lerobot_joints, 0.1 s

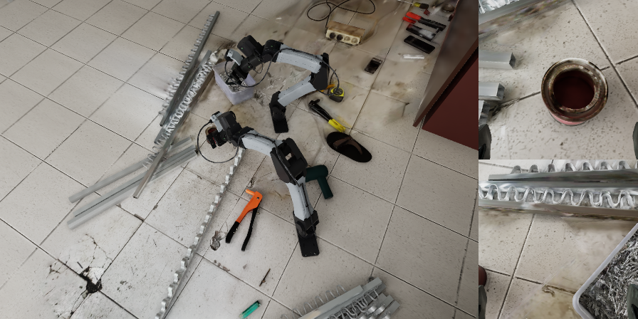R joints -20 49 58 -54 -1 2, 235 -394 241, 67 -23 -71, -36 -93 -5, 97. L joints -55 118 89 -12 1 1, 326 -155 122, 42 -63 -66, -83 -55 0, 98. Camera 325 724 1282, -6 -53 -85, -99 11 0
{"right_j1.pos": -20.2, "right_j2.pos": 48.9, "right_j3.pos": 58.2, "right_j4.pos": -54.4, "right_j5.pos": -1.1, "right_j6.pos": 2.4, "right_grip.pos": 99, "left_j1.pos": -54.7, "left_j2.pos": 117.6, "left_j3.pos": 88.7, "left_j4.pos": -12.5, "left_j5.pos": 1.3, "left_j6.pos": 1.5, "left_grip.pos": 100}

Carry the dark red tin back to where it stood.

{"right_j1.pos": -30.3, "right_j2.pos": 52.0, "right_j3.pos": 66.9, "right_j4.pos": -64.6, "right_j5.pos": -4.7, "right_j6.pos": -1.8, "right_grip.pos": 100, "left_j1.pos": -57.0, "left_j2.pos": 123.9, "left_j3.pos": 96.0, "left_j4.pos": -12.9, "left_j5.pos": 0.0, "left_j6.pos": -0.3, "left_grip.pos": 100}
